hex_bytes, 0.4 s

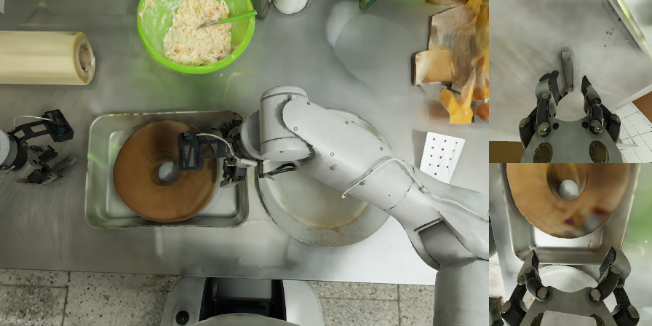R -49 722 146, -46 89 -3, -5 1 100, 119. L -446 790 133, 11 99 -3, 61 -9 -79, 39. Camera 822, 0 98 18, 100 0 0

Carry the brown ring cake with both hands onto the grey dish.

8157FD8028158157EF00698195C4CA7AD932A1C53D
